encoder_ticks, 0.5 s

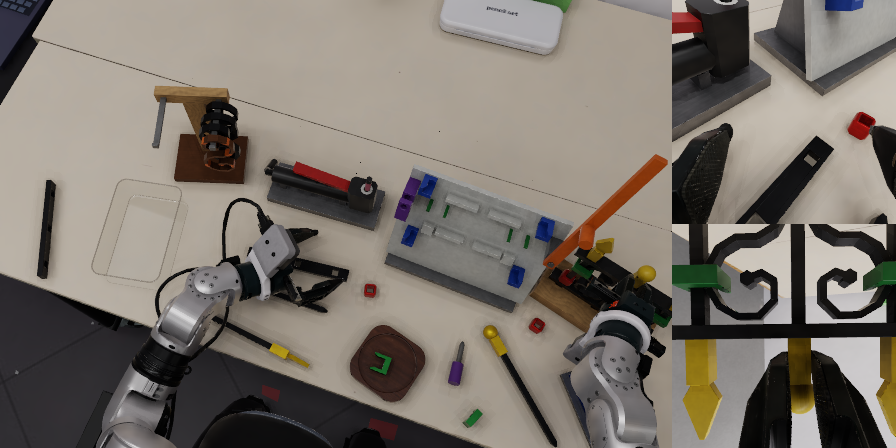R joints -68 -88 66 -1 -68 -15 34, 393 -318 160, 83 -26 -50, 30 96 0, 13. L joints -17 23 -3 -11 -19 38 -37, 334 74 49, 64 -69 -34, -69 -71 14, 82. Camera 75 -34 922, 34 12 -93, 32 -95 0
1278,1049,2794,2035,1276,1883,2436,13,1855,2315,2018,1920,1833,2482,1632,82

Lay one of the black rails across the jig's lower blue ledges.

1280,1002,2787,1970,1303,1888,2465,34,1704,2492,1923,2008,1862,2521,1451,50
